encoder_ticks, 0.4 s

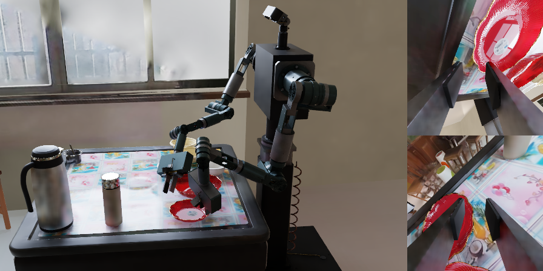R joints -59 110 55 -52 34 47 -14, 497 211 86, 27 71 -65, 71 -60 -36, 28. L joints -97 -98 83 -114 -21 126 -33, 363 364 78, -7 -43 -90, 47 -81 35, 28. Camera 514 1777 889, -10 -93 -34, -99 10 0
1371,3299,2672,1460,2434,2578,1884,28,943,939,2993,747,1812,3479,1671,28

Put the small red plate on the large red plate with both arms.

1364,3309,2668,1493,2433,2550,1870,27,959,936,3006,757,1825,3437,1675,28
